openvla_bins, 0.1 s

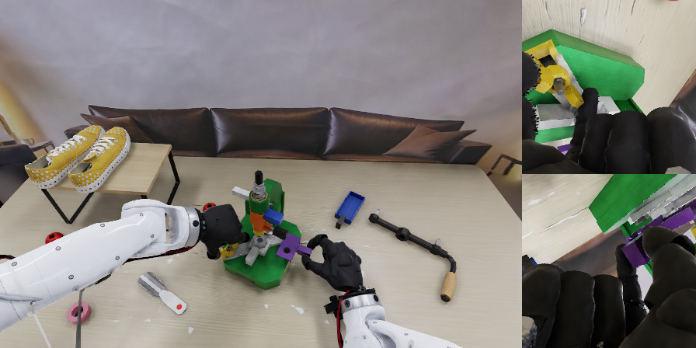R 110 189 686, -85 -12 51, -47 61 -64, 14, tips -36 -137 192, -18 -151 190, -42 -128 96, -29 -131 86, -8 -124 83. L -87 173 707, 1 72 69, 77 -45 46, 47, tips -27 120 204, -16 176 190, -28 134 93, -16 135 89, 2 128 78. Camera 686, -1 -73 -69

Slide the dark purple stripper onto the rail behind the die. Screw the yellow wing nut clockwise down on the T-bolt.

128 128 128 128 128 128 0 128 128 128 128 128 128 128 128 128 128 128 128 128 128 128 128 127 128 127 136 136 0 128 128 128 128 128 128 128 128 128 128 128 128 128 128 128
